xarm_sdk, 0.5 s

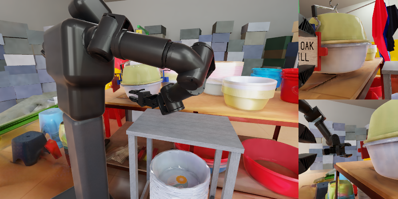R 271 -3 135, 1 100 -1, 0 -1 -100, 19. L 314 449 115, 71 -70 3, 9 4 -100, 54. Camera -275 -706 360, 68 68 -28, 71 -71 0
right.set_servo_cartesian([271.1, -3.1, 135.0, -90.6, 0.2, -0.4])
right.set_gripper_position(175)
left.set_servo_cartesian([314.2, 448.7, 115.3, -88.0, 5.2, -134.5])
left.set_gripper_position(482)

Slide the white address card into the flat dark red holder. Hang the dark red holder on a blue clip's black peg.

right.set_servo_cartesian([271.2, -3.1, 135.1, -90.6, 0.1, -0.4])
right.set_gripper_position(176)
left.set_servo_cartesian([312.4, 450.2, 114.7, -88.2, 5.2, -134.5])
left.set_gripper_position(497)
